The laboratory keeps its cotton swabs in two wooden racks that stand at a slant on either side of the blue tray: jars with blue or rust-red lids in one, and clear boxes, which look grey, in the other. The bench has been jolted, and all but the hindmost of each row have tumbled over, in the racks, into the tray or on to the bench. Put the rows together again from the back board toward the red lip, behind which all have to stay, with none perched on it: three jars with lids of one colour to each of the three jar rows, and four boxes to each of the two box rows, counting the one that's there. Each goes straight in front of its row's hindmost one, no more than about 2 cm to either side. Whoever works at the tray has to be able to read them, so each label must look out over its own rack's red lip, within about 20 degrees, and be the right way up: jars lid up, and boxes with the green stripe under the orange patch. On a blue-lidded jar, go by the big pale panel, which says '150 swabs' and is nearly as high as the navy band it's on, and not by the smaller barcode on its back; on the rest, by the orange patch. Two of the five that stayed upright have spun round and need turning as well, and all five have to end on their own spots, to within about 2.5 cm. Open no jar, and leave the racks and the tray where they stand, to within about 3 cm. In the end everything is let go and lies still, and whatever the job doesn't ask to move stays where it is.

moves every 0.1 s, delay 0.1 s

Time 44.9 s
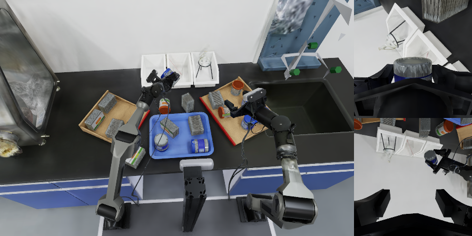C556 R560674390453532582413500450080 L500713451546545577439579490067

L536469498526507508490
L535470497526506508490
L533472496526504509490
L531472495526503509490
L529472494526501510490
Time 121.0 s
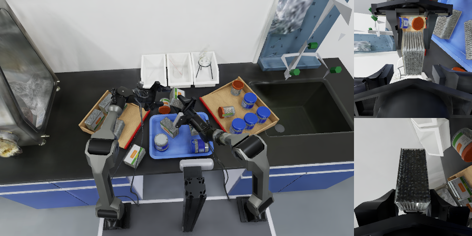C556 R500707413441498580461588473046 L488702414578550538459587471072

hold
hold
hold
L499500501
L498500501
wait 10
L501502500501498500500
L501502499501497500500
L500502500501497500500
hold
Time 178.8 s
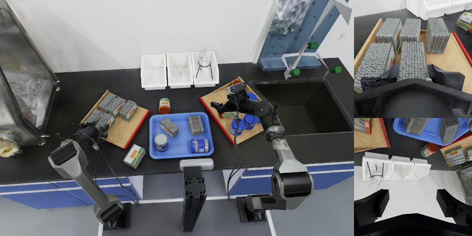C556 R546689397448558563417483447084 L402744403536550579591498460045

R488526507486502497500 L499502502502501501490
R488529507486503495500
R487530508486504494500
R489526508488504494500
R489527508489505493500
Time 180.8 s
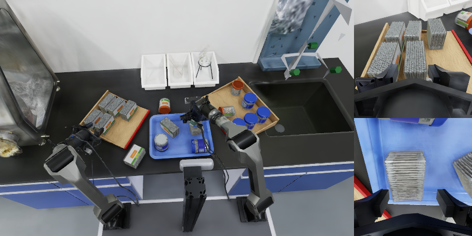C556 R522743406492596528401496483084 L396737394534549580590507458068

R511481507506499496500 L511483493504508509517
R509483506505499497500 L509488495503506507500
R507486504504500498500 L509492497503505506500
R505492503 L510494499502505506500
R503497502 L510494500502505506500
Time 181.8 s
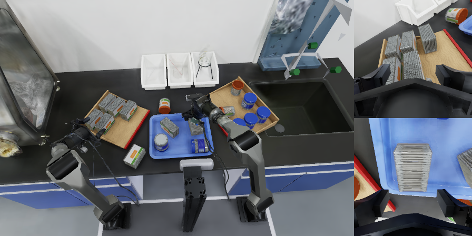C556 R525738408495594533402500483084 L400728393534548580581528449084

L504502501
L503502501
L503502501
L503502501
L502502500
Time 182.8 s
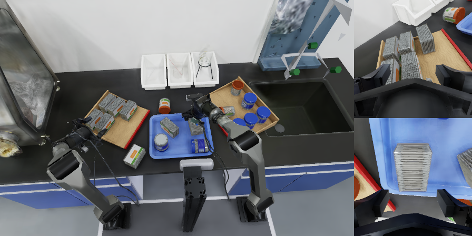C556 R525738408494594533402500483084 L402728393535549580580528447084

R499508503 L500494501502502505488
R499516506 L502489502503504509488
R499522509 L503483504505506514494
R498527511 L503479506507508518500
R498526510 L502476507508509522500
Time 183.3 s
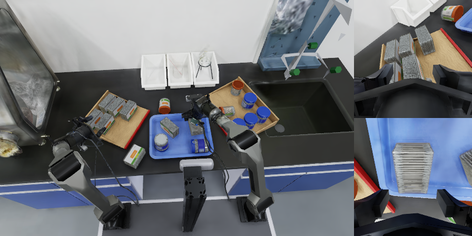C556 R525741409495594533401500483084 L403725393534550580575536445073

R498523509 L501474508508509523500
R498517507 L500475508508509524500
R498513506 L500476508508508524500
R498509505 L499478508508508525500
R498507504 L498478509508508526500
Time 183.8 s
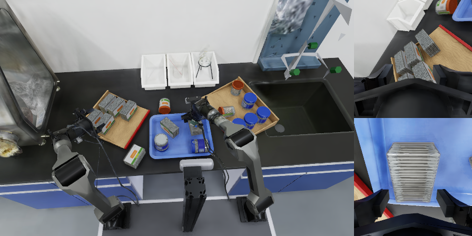C556 R524748411495595532401501483084 L406715396530552580550563440073

R498505503 L497479509508507526500
R498503503 L497479509508507526500
R499503503 L496481509508507526500
R499503503 L495481510508507526500
R499503502501499500467 L495482510508506527500
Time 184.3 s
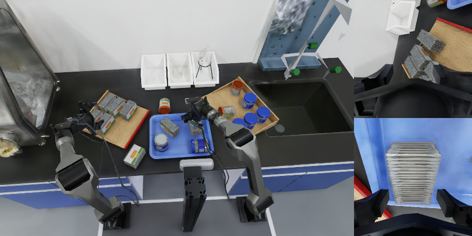C556 R524749411495594533401500483084 L408708398526554580518578441073

R499502502501499500467 L494483510508506527500
R500501501500500500481 L494483510508506528500
R500501500500500500483 L493484510508506528500
R500501500500499500483 L492484511508505528500
R500501501500500500483 L491484511508505528500
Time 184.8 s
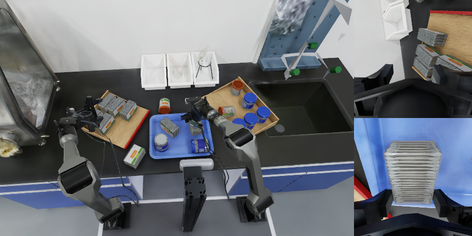C556 R524749412495594533401500483068 L412704399522557579484582446073

R500491500 L491484511509505529500
R500482500 L491484511509505529500
R499471497500504503490 L491484511509505529500
R498463493499508505490 L491484512509505529500
R495466489498514509490 L491483512510505530500
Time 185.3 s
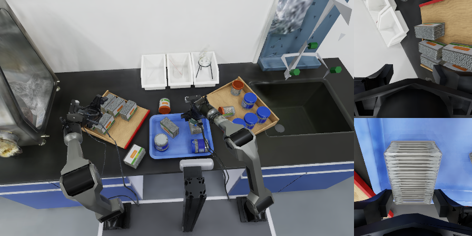C556 R524745412495594533401500485068 L415702401517559579452575455073

R492471486497519513490 L490482512510505530500
R490479485496521515490 L490482512511505530500
R489483483495521515490 L490481512511505530500
R489487481494521515490 L490480513511505530500
R489488481494521515490 L491480513511505530500
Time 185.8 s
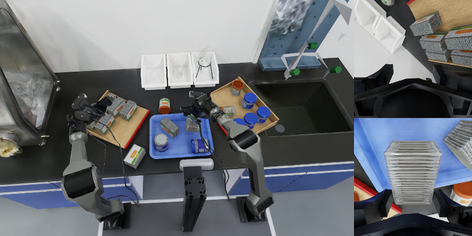C556 R522737410489594533402485510068 L418700402513559580427560467073

R488487481494521515490 L491479513512506530500
R487486482494521516490 L491477514513506530500
R486486483494521516490 L491476514514506530500
R485486484494521516490 L492475514515505530500
R485485484494521516490 L493474514515505530500
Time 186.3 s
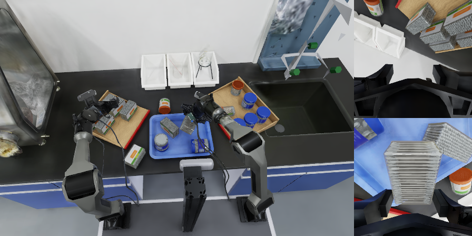C556 R519733405482594531414470541068 L422698403509558581408536485073

R485485484494521516490 L494474513515505530500
R485485484494521517490 L494474513515506530500
R485486485493521517490 L495472514516506530500
R485486485493521517490 L496470514517506530500
R485486485492520516490 L497468514518506529500
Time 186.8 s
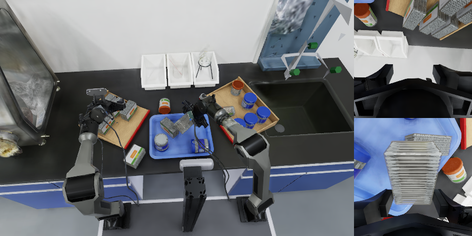C556 R516728400474592530440460569068 L427695404506554584400504505073

R485485485492520516490 L498467514519507529500
R485485486492519516490 L500465514519507529500
R487489488493515513490 L497466514518504525500
R489492490495510510490 L495468513517502520500
R490494491496507508490 L493469513517501517500
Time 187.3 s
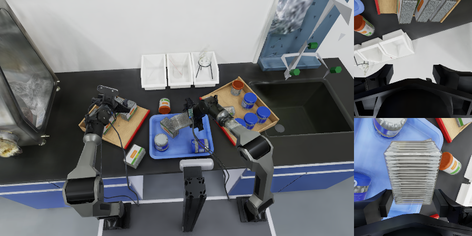C556 R513724397468590530464459584068 L432691405506550586404479519073

R490494492497505507490 L494469513517501516500
R490494492497505507490 L494469513517500515500
R491495493498503506490 L492470513516498511500
R492496493498502504490 L489471513515497509500
R492497494498500503490 L488472513514497507500
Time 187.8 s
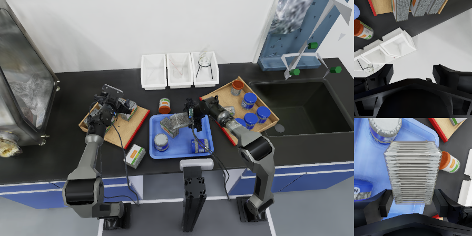C556 R512723396466589530472460587068 L434690405506547588409466524073

R492497494498500503490 L488472513514496506500
R493497495499500503490 L488472513514496506500
R493497495499500503490 L488472513514496505500
R494497495 L490474512513496504500
R496498497 L491477510512497503500
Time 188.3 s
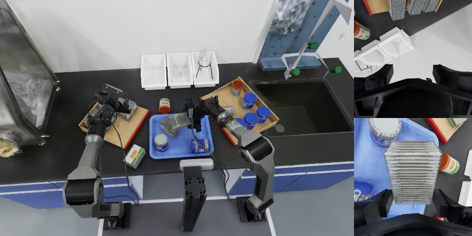C556 R511722396465589530472460587068 L433688406504545589410463523073

R498499498 L493481508509497502500
L495487506507498501500
L496492504504498500500
L498496502
hold
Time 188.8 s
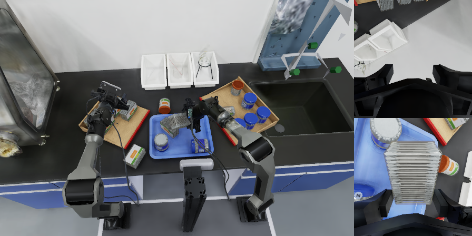C556 R511722395464589529473460588068 L431683408501537593411459517073

hold
hold
hold
L503495501502502504500
L507489501505504508500
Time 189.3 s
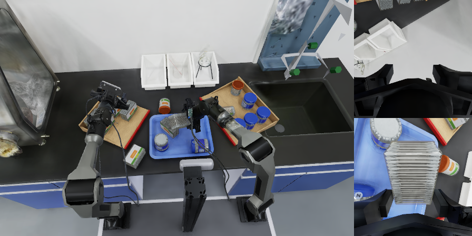C556 R511722395464589529473460588068 L431683408501537593411458517073

L511483501507506513500
L515480501509507515500
L518480499509508517500
L519480497510509520500
L520484495509510522500
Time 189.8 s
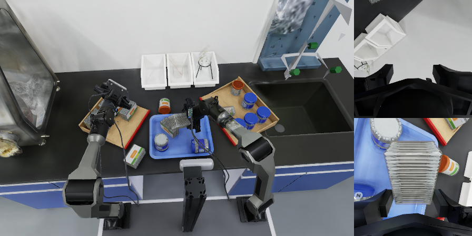C556 R511722395464589529473460588068 L436678410503529596421442521073

L521488494509510523500
L522495493508510522500
L522500492507510522500
L523504491506510522500
L523506491506511522500
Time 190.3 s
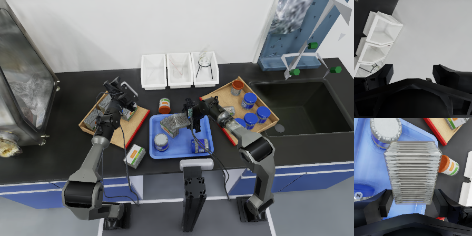C556 R511722395464589529473460588068 L447675408510522597448418524073

L524507490506511522500
L524508490507512522500
L525508489507512520500
L526508488507512520500
L527508487507512519500
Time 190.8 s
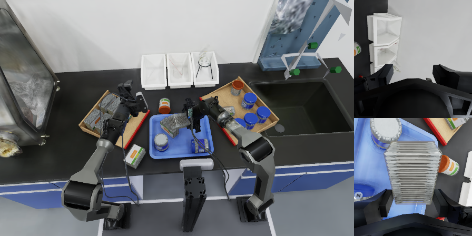C556 R511722395464589529473460588068 L456678406519520596478405524073

L527509486507512519500
L527510485508512519500
L527511485508512520500
L527512484508512519500
L527513483508513519500
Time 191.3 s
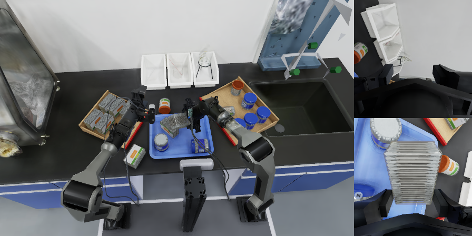C556 R511722395464589529473460588068 L469683401532518593512402515073

L527516482508513519500
L528517481508514519500
L527521480507514518500
L527525479506514518500
L526531478505514517500
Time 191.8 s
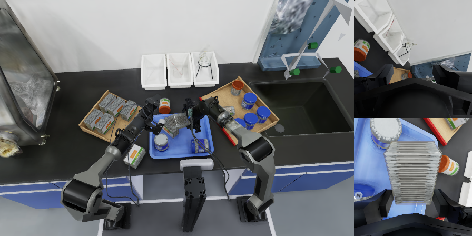C556 R511722395464589529473460588068 L481689394546520587539408500073

L524535478504513517500
L517530485502510513500
L514531487500508511500
L512532487499507510500
L511532486498507510500
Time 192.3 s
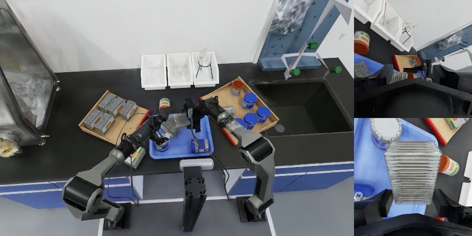C556 R511722395464589529473460588068 L489699387555525580554417488073

L508529489498506508500
L506525491498505506500
L504523492498504505500
L503521493497503505500
L502519494497502504500
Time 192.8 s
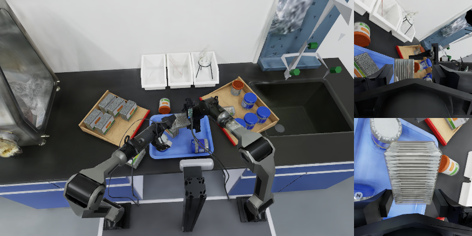C556 R511722395464589529473460588068 L492705383559530575560422484073

L502518494497501504500
L501518495497501503500
L501518495497501503500
L500517496497501502500
L500515497497500502500
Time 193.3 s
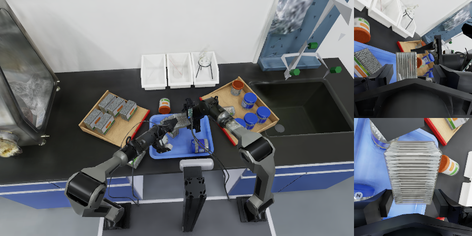C556 R511722395464589529473460588068 L494709382561532573562424482073

L499512498497499502500
L498511498497499501500
L497510499497499501500
L497510499496498501500
L496510499496498500500
L497509499497498500500
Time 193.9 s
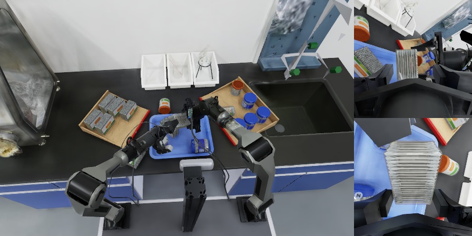C556 R511722395464589529473460588068 L494710381561533572563425481073

L497508500497498500500
L498504501
hold
hold
hold
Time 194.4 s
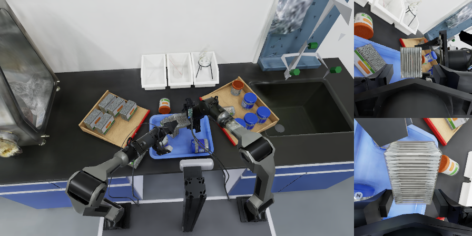C556 R511722395464589529473460588068 L494712381560534572563424484073

hold
L506503506
L511507512
L510504511
L511499512
L512496512503501499500
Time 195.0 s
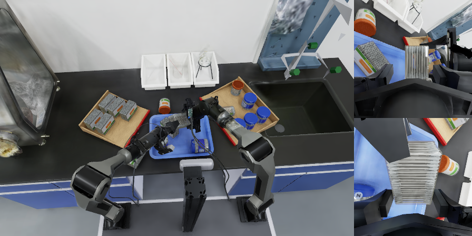C556 R511722395464589529473460588068 L495716384559537572564425487073

L513494512504501499500
L511494510504501499500
L510493509504501498500
L510492508504501498500
L509490507504502498500
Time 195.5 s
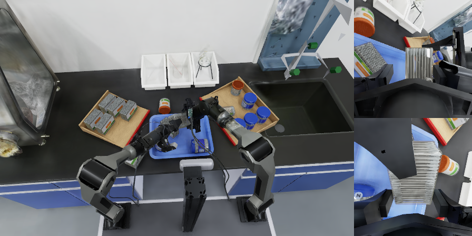C556 R511722395464589529473460588068 L498719388558538572565425487073

L509489506504502498500
L509489506504502498500
L507489505504502498500
L506488503504502498500
L505487502504501498500
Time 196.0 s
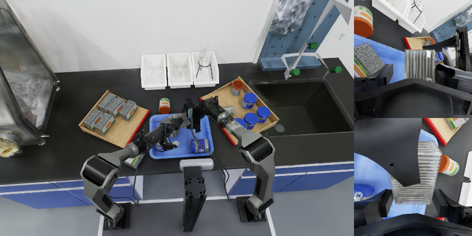C556 R511722395464589529473460588068 L500720390558539572565425487073

L505487501504501498500
L505487501504502498500
L504487502504502498500
L503489501503501498460
L502492501502501499460
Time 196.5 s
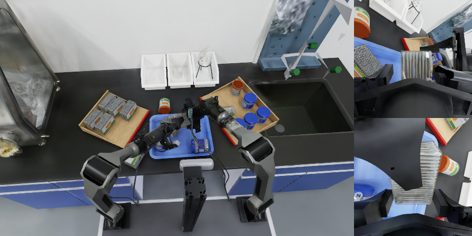C556 R511722395464589529473460588068 L501718390559536572564425485058

L500495500501500499471
L499498500500500500484
L499498500501500500484
L499498500500500500484
hold
hold
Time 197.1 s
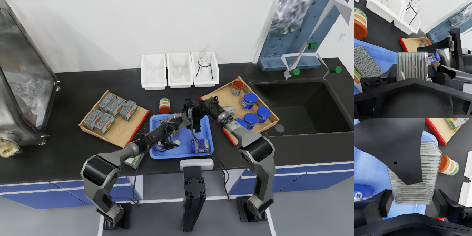C556 R511722395464589529473460588068 L502717390560536572564425484045

hold
hold
hold
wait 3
R501501500500500500517
R501501500500500500517
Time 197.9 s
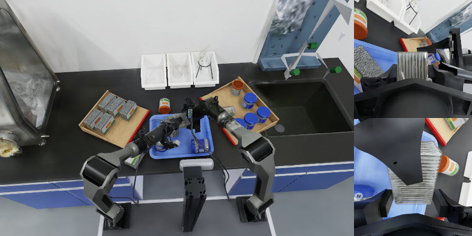C556 R510722395464588530474460588072 L501717390560536572564425484045

R500501501500500500512
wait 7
R504493497
R507485494
R514476486501498498500
R519470478502495497500
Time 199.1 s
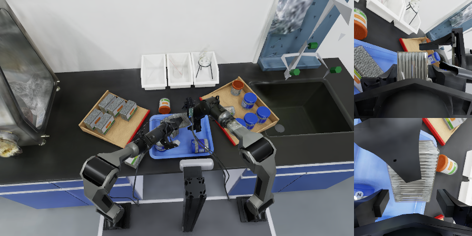C556 R512719395464588530474459588083 L501717390560536572564425484045

R522481474505490494488
R523497472508486491488
R520511475511484489493 L497493504500498495490
R517516480514483489500 L494486509498496491490
R512516485515482490500 L490479513496493485490
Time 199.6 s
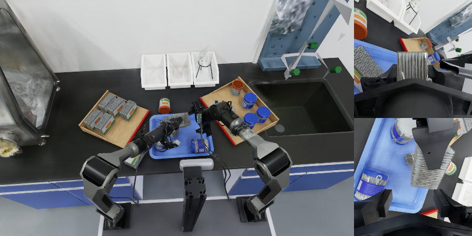C556 R521715384465587534456452576072 L501716391560535572562423486045

R509515487516481490500 L488473516495492481490
R507514490516481489500 L485475517494491479490
R505513492516481489500 L484478517493491478490
R504513494516482489500 L483484516491492478490
R503513495516482490500 L482488516490492478490
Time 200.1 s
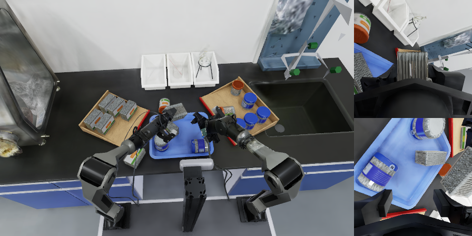C556 R525719379464583542437445554072 L495709397557527578543410500045

R501512496516482490500 L481492515489493478490
R499511498517481489500 L481496515489493478490
R498511499517481489500 L481501514488493478490
R497511499517481489500 L482505514487493478490
R495510500517482489500 L481507513486493478490
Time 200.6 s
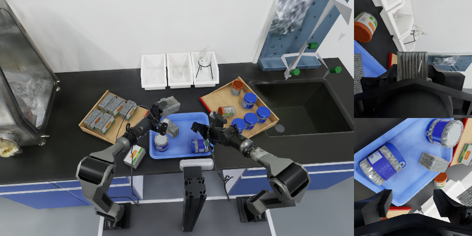C556 R526723376461577551419445522072 L485706404553522582511402519045

R493509501517482489500 L481508513486493479490
R492508502517482489500 L480509513486493479490
R491508502518481489500 L480509512487493478490
R490508502518481489500 L480509511487493478490
R488508503518481490500 L480509511487493478490
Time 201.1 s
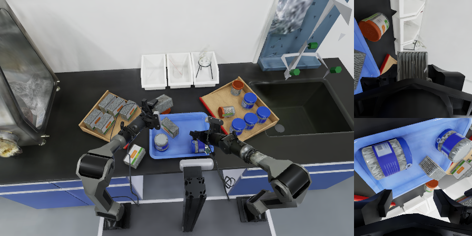C556 R525727375458570557411455489072 L476709408549522584481408535045

R486508503517482491500 L479510510487493478490
R485510504516482491500 L479510510487493478490
R483511504516482490500 L479509509487493477490
R481511504516481490500 L480510508487493477490
R479510504516481491500 L480511508487493478490
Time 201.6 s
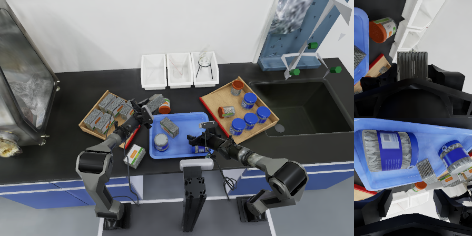C556 R521729376452562562413473460072 L466713412546523586451426546045

R478510503517482491500 L480511507488493478490
R475510504517481491500 L479513507487493478490
R473509505518482492500 L479515506487494478490
R468512513515485495500 L481517505488494479490
R464514519514487496500 L483517504489494481490
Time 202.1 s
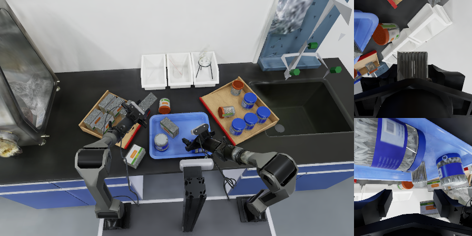C556 R514734378445556562423494437072 L457719414543525587427452550045

R467511520511490498500 L487513502491495485490
R469509523508494500500 L487517501490495485490
R471508524505497502500 L487519501489495484490
R475506520504498503500 L489518500491496486490
R482500512503498504500 L489519499491496487490
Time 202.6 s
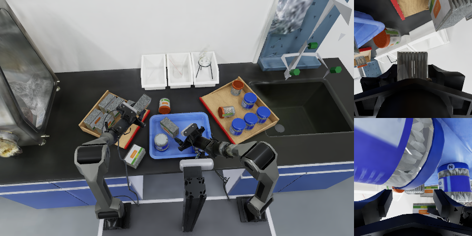C556 R505741385442554561428502431072 L452724415541528587416473548045

R487495506503499504500 L490519499492497489490
R490492503503499504500 L491519498492497489490
R490492503503498504500 L493516498493497491490
R491492503503498504500 L495513497495498493490
R491492503503499504500 L496512497496498494490
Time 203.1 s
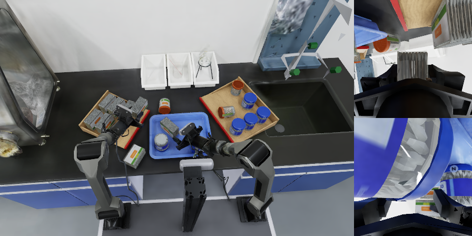C556 R503742386442554561428502431072 L448730415540531586411489545045

R493493502503499503500 L497512497496498494490
R495495501 L497512497495498494490
R497498500 L496512497495498494490
L496511496496499495490
L498508497498499497490
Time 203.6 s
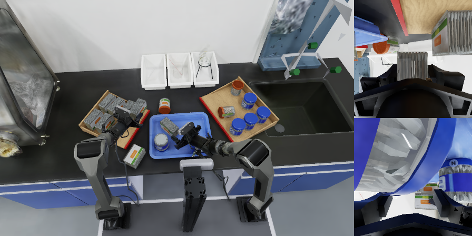C556 R501741387440551562429501430072 L446733415540532586410498543045

L500506497
L501504497
L500503497
L500504497
L500504497
L500503498
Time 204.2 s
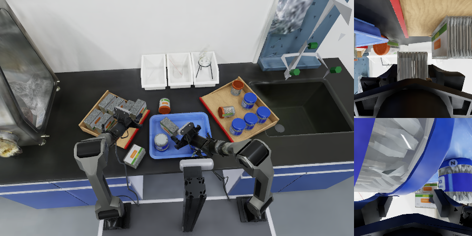C556 R501741387440551562429501430072 L446735414540533585410500543045

hold
hold
hold
hold
R495504506 L498509500
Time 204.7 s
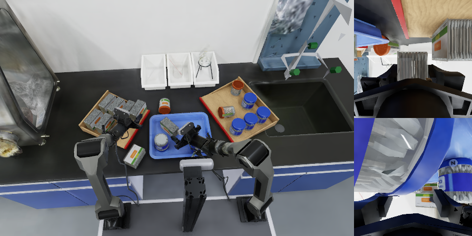C556 R501741387440550562429501430072 L446735414540533586409500542045

R490507512 L497517501499501500490
R487509515 L496522501
R487510515 L495522502
R489509513 L495517503
R490507512 L494513504
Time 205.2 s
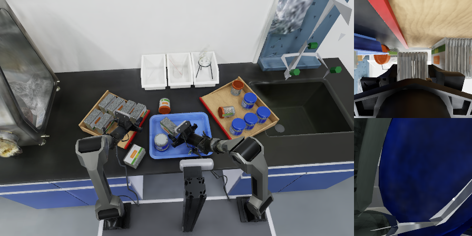C556 R496744392440551562429501430072 L445743414541534585410502543045

R492504509 L495508504
R494502507 L496505505
R497500504 L498501505
R498499502 L498500503
R499498501 L499499502
